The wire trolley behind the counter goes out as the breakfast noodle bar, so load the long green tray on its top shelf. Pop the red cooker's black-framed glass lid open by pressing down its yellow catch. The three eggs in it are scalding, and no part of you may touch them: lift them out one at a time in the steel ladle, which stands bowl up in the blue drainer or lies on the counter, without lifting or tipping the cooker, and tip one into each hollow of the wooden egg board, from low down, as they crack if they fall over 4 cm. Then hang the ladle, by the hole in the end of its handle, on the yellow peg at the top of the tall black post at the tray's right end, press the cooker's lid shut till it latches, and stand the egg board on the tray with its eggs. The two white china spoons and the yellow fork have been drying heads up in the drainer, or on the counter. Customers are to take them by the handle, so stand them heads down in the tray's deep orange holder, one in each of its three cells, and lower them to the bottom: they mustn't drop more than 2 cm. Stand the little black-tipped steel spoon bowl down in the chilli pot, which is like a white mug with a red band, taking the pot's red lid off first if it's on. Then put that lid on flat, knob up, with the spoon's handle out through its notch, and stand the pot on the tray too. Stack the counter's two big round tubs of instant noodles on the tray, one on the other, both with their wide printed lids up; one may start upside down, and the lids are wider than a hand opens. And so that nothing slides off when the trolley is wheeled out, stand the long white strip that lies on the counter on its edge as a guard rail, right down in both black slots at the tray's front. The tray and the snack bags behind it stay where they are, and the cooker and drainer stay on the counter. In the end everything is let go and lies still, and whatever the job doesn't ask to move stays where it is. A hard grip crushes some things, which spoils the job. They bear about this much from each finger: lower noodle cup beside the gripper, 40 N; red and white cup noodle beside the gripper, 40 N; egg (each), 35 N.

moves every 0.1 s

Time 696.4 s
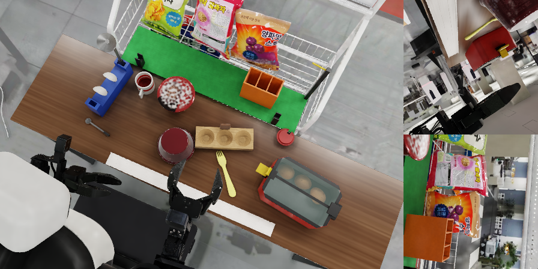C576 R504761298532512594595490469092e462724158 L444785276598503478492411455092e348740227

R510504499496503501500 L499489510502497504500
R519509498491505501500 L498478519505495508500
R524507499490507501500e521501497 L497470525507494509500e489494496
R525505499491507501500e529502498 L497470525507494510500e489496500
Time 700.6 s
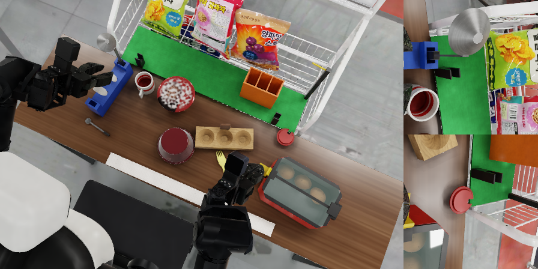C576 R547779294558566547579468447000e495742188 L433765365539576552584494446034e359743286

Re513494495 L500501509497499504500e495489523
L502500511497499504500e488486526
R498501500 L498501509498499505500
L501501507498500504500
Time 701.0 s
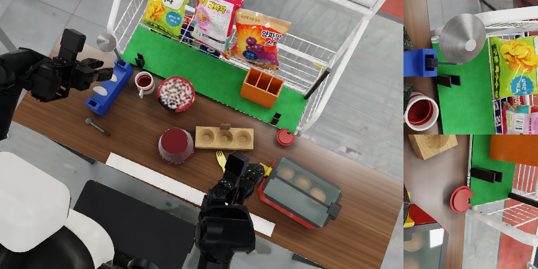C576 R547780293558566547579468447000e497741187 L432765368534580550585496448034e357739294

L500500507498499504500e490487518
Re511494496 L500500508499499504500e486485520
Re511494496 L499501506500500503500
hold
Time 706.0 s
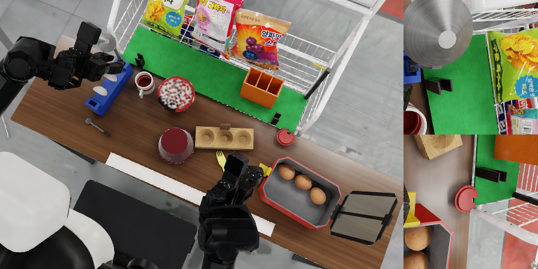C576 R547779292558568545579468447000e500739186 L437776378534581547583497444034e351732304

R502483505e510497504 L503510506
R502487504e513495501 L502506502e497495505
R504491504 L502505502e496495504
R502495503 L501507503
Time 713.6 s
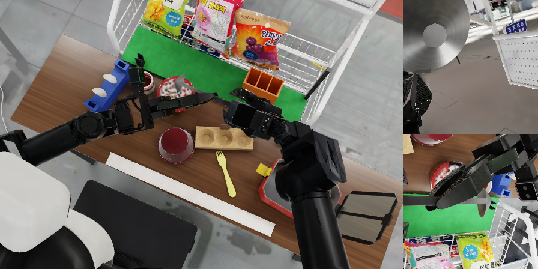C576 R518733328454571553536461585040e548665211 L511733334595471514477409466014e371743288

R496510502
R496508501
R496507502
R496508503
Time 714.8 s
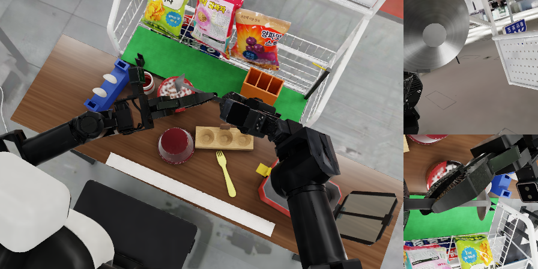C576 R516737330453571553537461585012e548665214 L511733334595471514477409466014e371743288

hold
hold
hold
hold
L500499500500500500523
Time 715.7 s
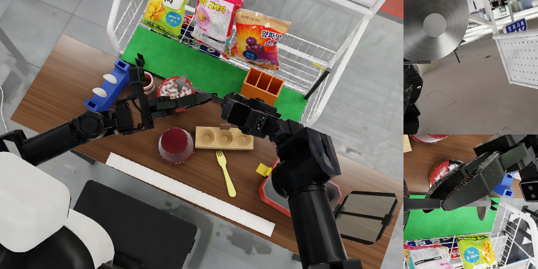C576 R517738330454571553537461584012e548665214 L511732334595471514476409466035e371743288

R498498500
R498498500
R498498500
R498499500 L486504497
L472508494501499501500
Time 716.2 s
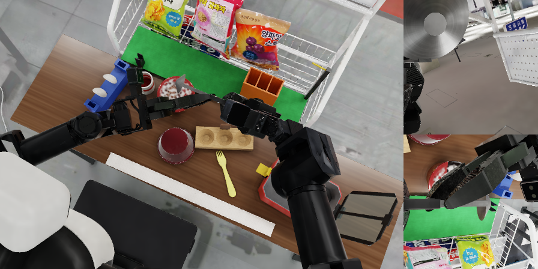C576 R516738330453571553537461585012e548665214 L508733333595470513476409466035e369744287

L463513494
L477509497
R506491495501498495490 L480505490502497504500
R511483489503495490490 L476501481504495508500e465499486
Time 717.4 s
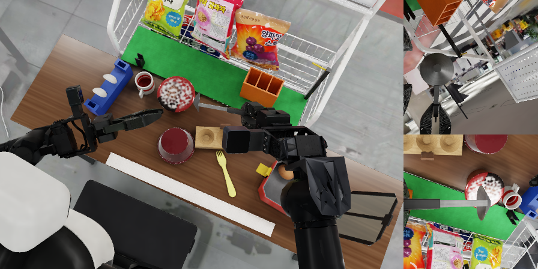C576 R528722318471579553503445583012e547670198 L476736323596499526513415449035e330736277

R515487485503494488490 L466502508506495512500
R514488486503495490490 L468501509506496511500
R514490487503494490490 L469501508505496511500
R517493483502494488490 L465502510505496512500e471473500
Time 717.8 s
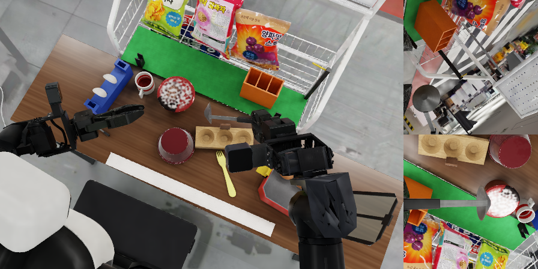C576 R534718312479582554487443581012e546674193 L463737326594511532528423443035e318727278

R517493485502495489490 L468501509505496511500e474474500
R517495484502494489490 L468502509505497512500
R520498481501494488490 L465502509506497513500
R520499483501495490490 L468501510506497511500
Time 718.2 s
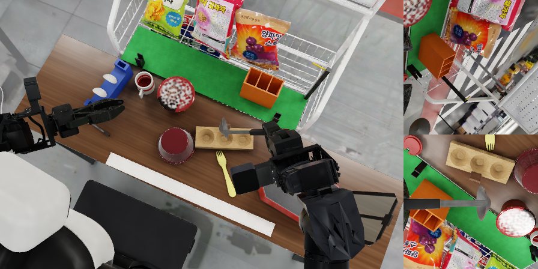C576 R541717305487583554472445579012e544678189 L451737329591522536541432439035e309715280

R519499484501495490490 L468502507505498512500
R521500481501494488490 L464503508505497514500
R519500483501495490490 L468502508505498512500e485441518
R520499483500495490490 L469504507504499512500e506403551
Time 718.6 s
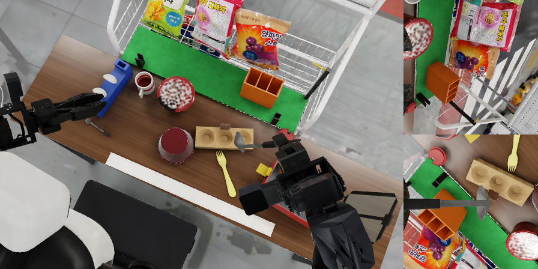C576 R549717297496584554455450574012e542682185 L437736333584534542554445436035e302689289

R522499480499494488490 L466505509504499514500
R520499482500495490490 L471509503504501515500e535400550
R518501483500495490490 L467512506503501516500e527429518
R520503482499494488490 L466507513504500514500
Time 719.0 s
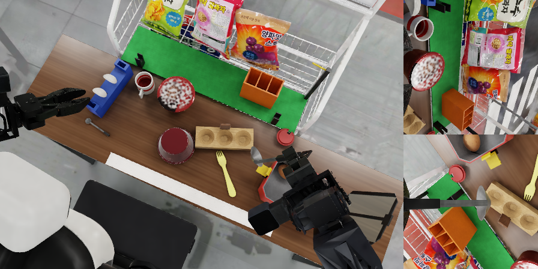C576 R556717290505585553441459570012e541685182 L425739336577547544563459434035e312654304

R517502485499494490490 L472501514505499511500
R515506487498495490490 L473503515504499512500
R515511487498494488490 L471505519504500514500
R511511489498494490490 L475503518504501512500
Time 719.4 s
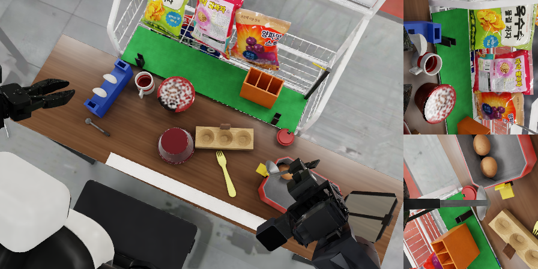C576 R562719285513585552431470566012e540687181 L415740342568556547568473432035e317639302

R508515492498494490490 L475504520503501512500
R507520493497494489490 L473507522503501513500
R504521494497494491490 L476504522504501512500e508484493
R503523496497494490490 L477504521504501512500e507487493
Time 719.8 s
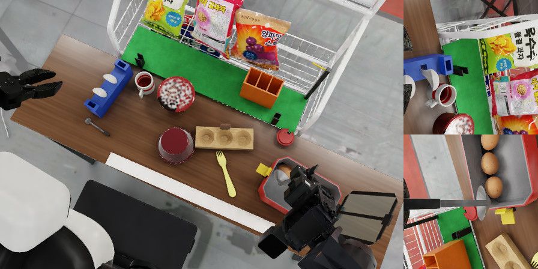C576 R565726282520584550422483560012e539690180 L405744349558565548571487431035e322630300

R503528496497493489490 L475504524504501512500
R499526497497493491490 L477504522504501511500
R498528498498496493490 L489502512502501506500
R497531499498497495490 L497501503
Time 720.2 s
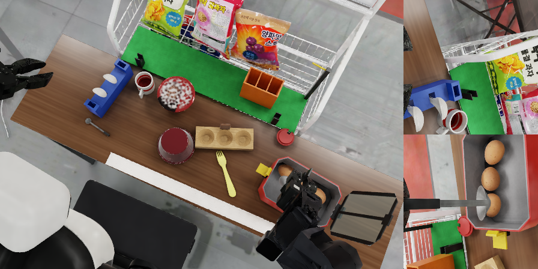C576 R566738281529582549416497554012e536696178 L397745357550570550571500430035e326626299

R495532499498498497490
R497519500e494514500
R496516501e495513500
R498515501
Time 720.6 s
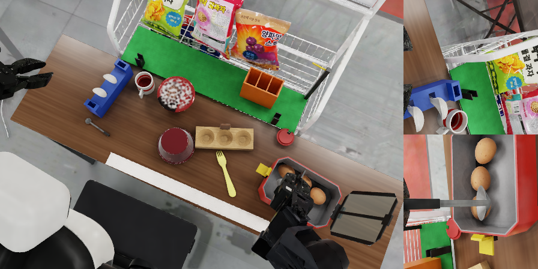C576 R565746280530582549415500552012e534701177 L397745357550571550571500430035e326626299

R497515500
R498512501
R498510501
R498509501
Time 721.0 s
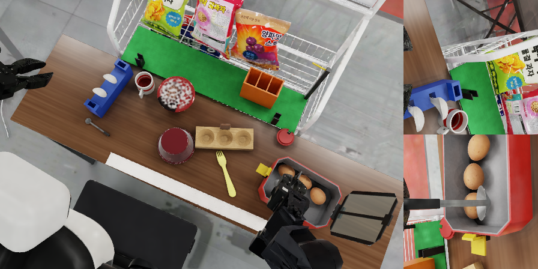C576 R565751281530582549415500552012e532703177 L397745357550571550571500430035e326626299

R499508501
R499508500
R499508500
R499506500
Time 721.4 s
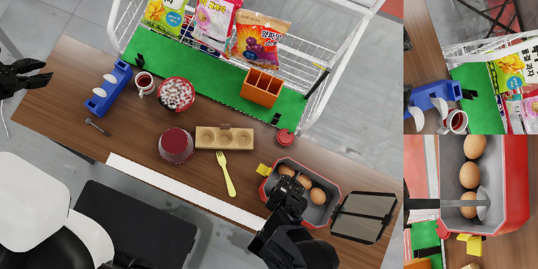C576 R564754281530582549415500552012e531705177 L397745357550571550571500430035e326626299

R499503500
hold
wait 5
R501503500500499500490
R501506500
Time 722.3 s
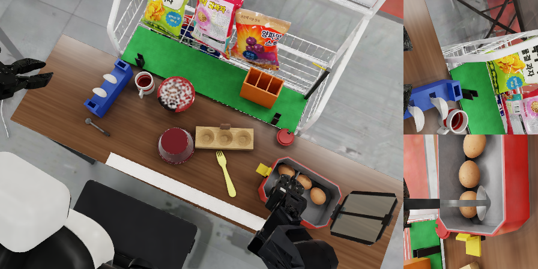C576 R564754281530582549415500552012e531705176 L397745357550571550571500430035e326626299

R500506499
R500506499500499501490
R501507499
R501506499
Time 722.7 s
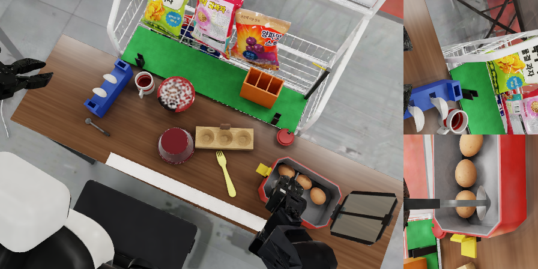C576 R564757281529582549414499551012e530706176 L397745357550571550571500430035e326626299

R501505499499499500490
R501506499
R501505499
R500506500
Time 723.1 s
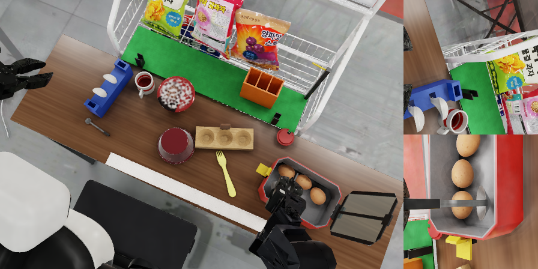C576 R564759280528582549413500550012e530707176 L397745357550571550571500430035e326626299

R501507500500499501490
R501506500
R501505499
R500507499
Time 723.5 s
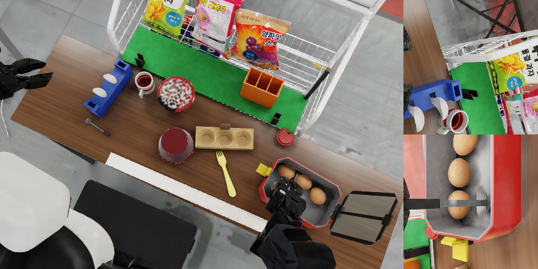C576 R565762280527583549413499549012e529707176 L397745357550571550571500430035e326626299

R500506500
R500505500
R500506500
R500505500
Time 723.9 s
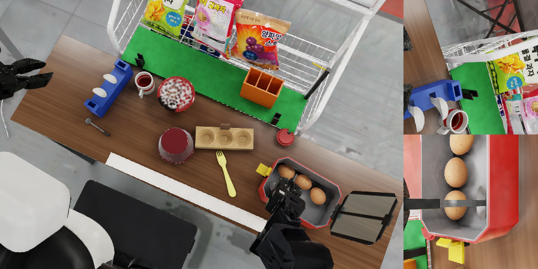C576 R565764280527583549413499549012e529708176 L397745357550571550571500430035e326626299

R499505500
R500504500
R500505500
R500504500
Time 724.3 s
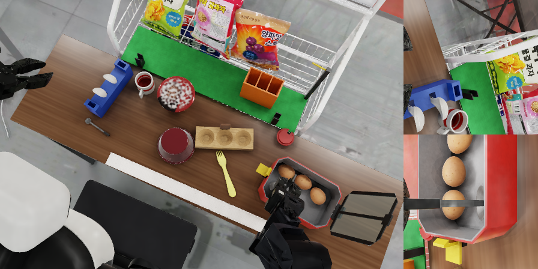C576 R565765280527582549413499549012e528709176 L397745357550571550571500430035e326626299

R500505499
R500500500
R500500500
hold
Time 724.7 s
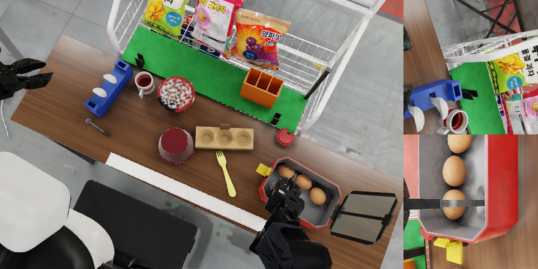C576 R565765281527582550413499550012e529709176 L397745357550571550571500430035e326626299

hold
R500499499
R500498499
R501498500
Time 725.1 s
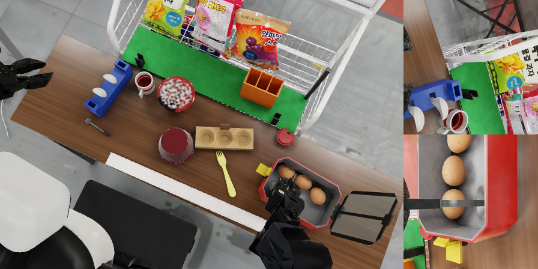C576 R565765281527583549413499549012e529709176 L397745357550571550571500430035e326626299

R501498500
hold
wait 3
R504499506
R507499512
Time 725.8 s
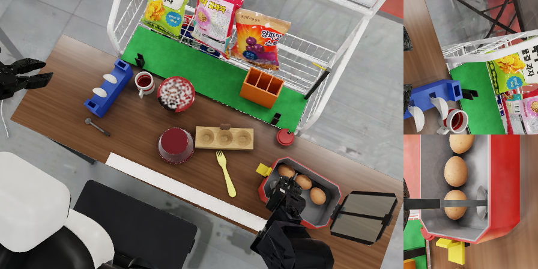C576 R566764282527583549413499549012e530708177 L397745357550571550571500430035e326626299

R509499515
R509501515
R509501515
R509500515501500500490
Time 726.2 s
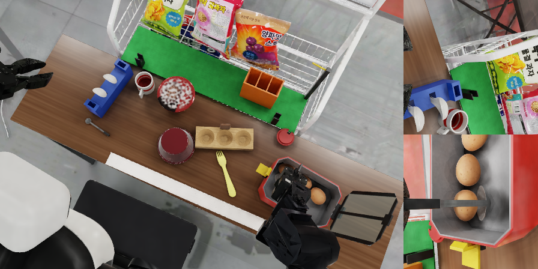C576 R569764288527583549413499549012e534705182 L397745357550571550571500430035e326626299

R509499515
R510499515
R502497502506500496490
R493497488512500492490
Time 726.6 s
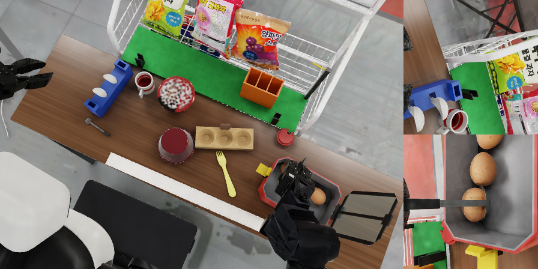C576 R572764291531578555413500549012e532706181 L397745357550571550571500430035e326626299

R486498480514500492490
R486494481515500492490
R487492481515500491490
R486493480514500492490
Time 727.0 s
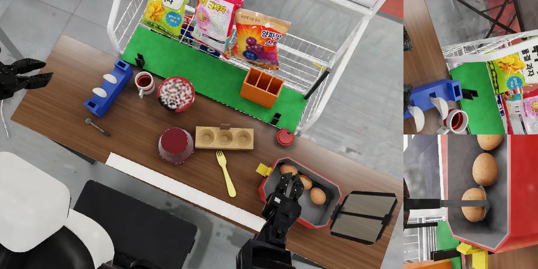C576 R568762284538563568413500549012e513716165 L397745357550571550571500430035e326626299

R487478483511500494490
R489464485509500495490
R493452489508500494490
R493454489506500495490
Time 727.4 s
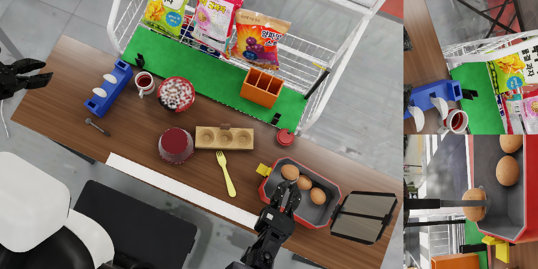C576 R563748278543549576413500549012e498714154 L397745357550571550571500430035e326626299

R482464499505493497490
R473476506503488498490
R479487505501491499490
R478494508500490499490e504486494
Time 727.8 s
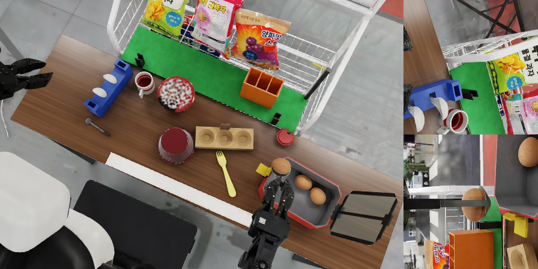C576 R554739280533545583407500538012e496710151 L397745357550571550571500430035e326626299

R470498513500486499490e509485495
R474500511500488499490
R474501511500488500490
R469500514499485500490
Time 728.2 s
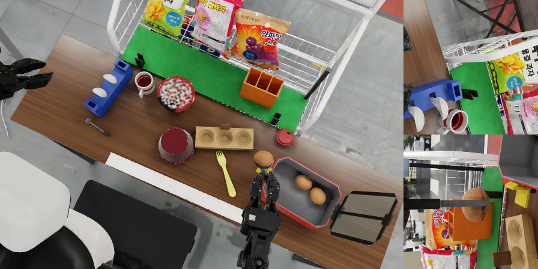C576 R543739285518545588402500520012e499706150 L397745357550571550571500430035e326626299

R475500512499488500490
R475500511500489500490
R469500513500486500490
R474500511500488500490
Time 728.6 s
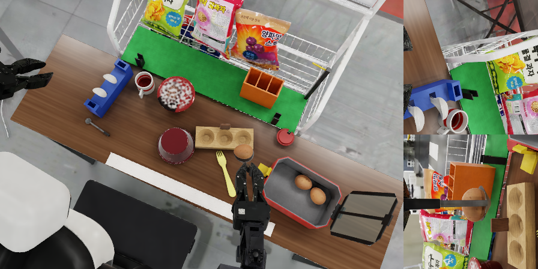C576 R532739290502545589400500502012e504703151 L397745357550571550571500430035e326626299

R474500511500488500490
R469502513500486500490
R475501512500489500490e520491507
R478507512499489500490e522491510
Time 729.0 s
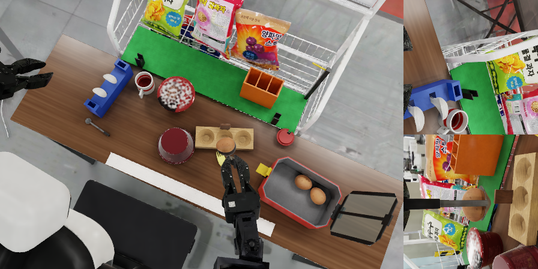C576 R521739295487546588401501485012e511701154 L397745357550571550571500430035e326626299

R474515513498487500490
R477514511499490500490
R486518508499495500490
R492524506498497500490
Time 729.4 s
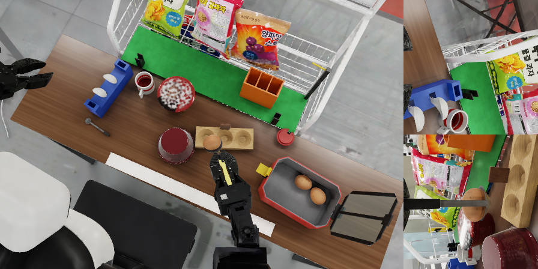C576 R514746298477548585404501473012e518700159 L397745357550571550571500430035e326626299

R494525505498497500490
R497514504
R499511503
R500512503
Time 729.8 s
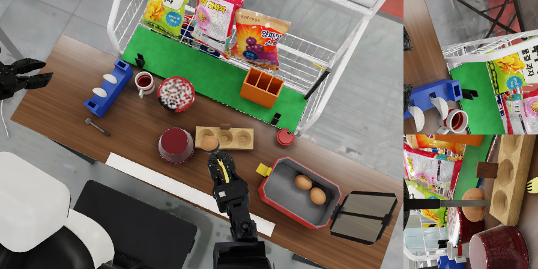C576 R513753300475549584404500471012e521700162 L397745357550571550571500430035e326626299

R499513502499500500490
R499510502
R499508502
R500508501
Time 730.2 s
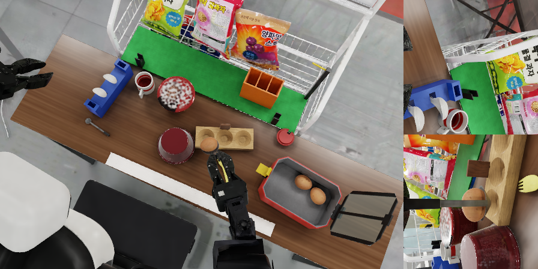C576 R512757300475550583404500471012e522701163 L397745357550571550571500430035e326626299

R500507501499500499490
R500507502
R499505502
R500503501
